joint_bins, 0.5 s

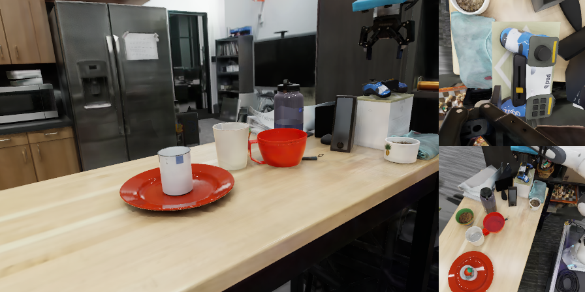R joints -17 9 -19 -80 4 89 51, 499 -333 266, -1 1 -100, 100 4 -1, 87. Camera 22 621 288, 79 -54 -28, -58 -82 -5

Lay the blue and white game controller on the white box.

128 128 128 128 128 128 128 254
